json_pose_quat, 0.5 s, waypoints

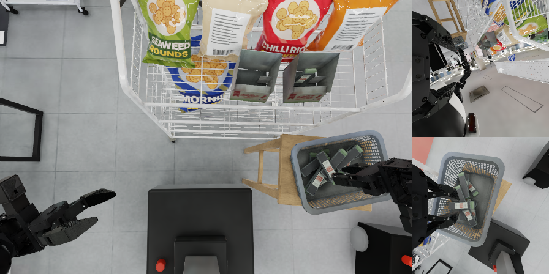R 259 -428 -17, 6 7 -100, -41 91 4, 35. L 218 190 186, 29 -94 16, -38 4 92, 94. Camera 300 6 697, 11 -3 -99, -2 -100 3
{"right": {"position": [0.259, -0.428, -0.017], "rotation": [0.037, -0.208, 0.977, 0.030], "gripper": 0.035}, "left": {"position": [0.218, 0.190, 0.186], "rotation": [0.721, 0.646, -0.021, 0.248], "gripper": 0.094}}

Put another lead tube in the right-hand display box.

{"right": {"position": [0.231, -0.443, -0.047], "rotation": [0.144, -0.228, 0.962, 0.035], "gripper": 0.042}}
